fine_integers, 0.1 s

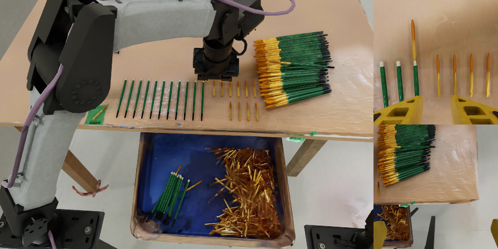R 270 -355 311, 46 0 -89, 0 -100 0, 94. L 376 -17 60, 32 0 -95, -1 -100 0, 25. Camera -85 2 561, 53 7 -84, 7 -100 -4
26998,-35453,31057,30494,-13,7398,9440,37580,-1704,5957,30978,-119,5158,2521

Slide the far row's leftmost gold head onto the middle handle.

26986,-35447,31061,30496,-11,7396,9440,37535,-1504,5346,31087,-101,5066,2628
